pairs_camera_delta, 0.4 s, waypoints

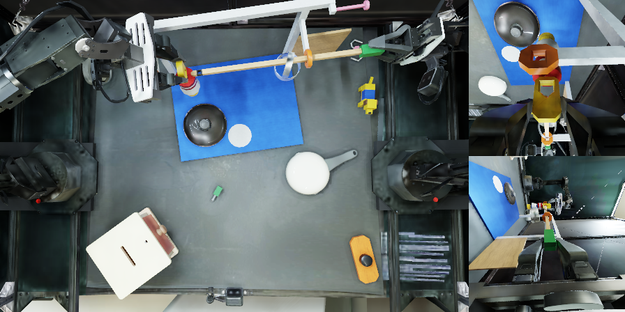R 283 -230 656, -99 15 -1, 0 -7 -100, 20. L -107 -172 632, 48 -1 88, -12 -99 5, 32. Camera 870, -1 -6 -100

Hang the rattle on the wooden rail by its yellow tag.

R: position x=+0 y=+0 z=+0 rotation rx=+0.1 ry=+0.5 rz=-0.2 grip=-12 | L: position x=+20 y=-1 z=+14 rotation rx=-2.1 ry=-0.8 rz=-0.5 grip=-11
